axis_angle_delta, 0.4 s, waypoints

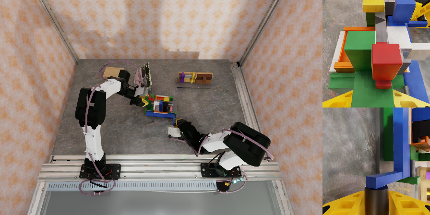R 247 -97 40, 76 35 -55, 61 -7 79, 23. L 371 76 91, -9 -84 -54, -99 11 0, 28. Camera -164 10 953, 49 -1 -87, -1 -100 1

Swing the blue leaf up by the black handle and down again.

right position: -0.4 -0.7 -0.6; rotation: -0.58 0.81 0.08 4.4; gripper: 2.2
left position: 0.0 0.0 -0.4; rotation: 0.15 0.15 0.98 0.1; gripper: 0.0
